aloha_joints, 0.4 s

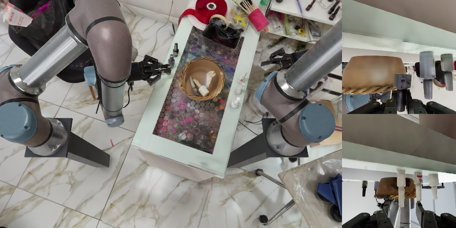R joints 38 -73 134 -76 -63 -172, 271 -405 84, -16 96 -22, -99 -17 1, 45. L joints 21 -30 135 -278 -100 3, 276 2 81, 19 -98 -11, 98 19 3, 16. Camera -206 -8 897, 33 -1 -95, 0 -100 1
[0.367, -0.530, 2.356, -4.845, -1.745, 0.057, 0.18, 0.667, -1.273, 2.340, -1.327, -1.093, -2.996, 0.52]

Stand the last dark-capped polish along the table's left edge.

[0.388, -0.397, 2.302, -4.963, -1.778, 0.026, 0.00, 0.667, -1.273, 2.340, -1.327, -1.093, -2.996, 0.52]
